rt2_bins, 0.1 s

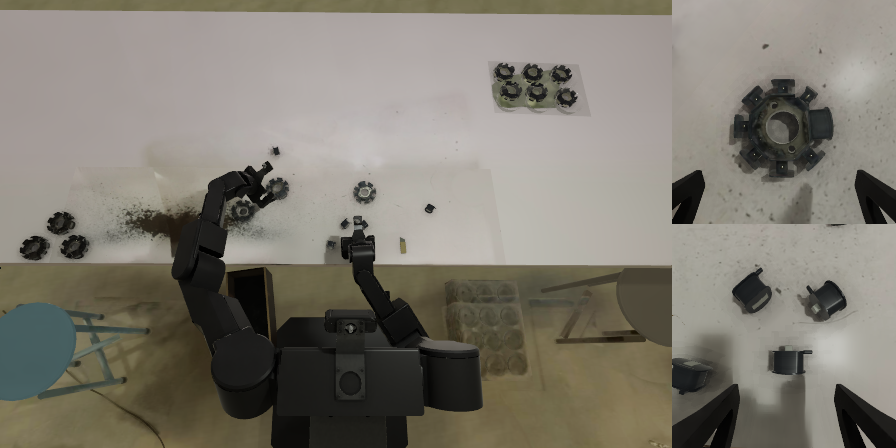R 390 -46 64, 50 3 -87, 7 -100 0, 62. L 589 275 64, 32 -40 -86, -78 -62 0, 98. Camera 56 29 1194, 33 0 -94, 0 -100 1

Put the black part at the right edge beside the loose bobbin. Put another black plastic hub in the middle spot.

0 131 128 122 128 128 128 94 129 125 122 128 128 128 1
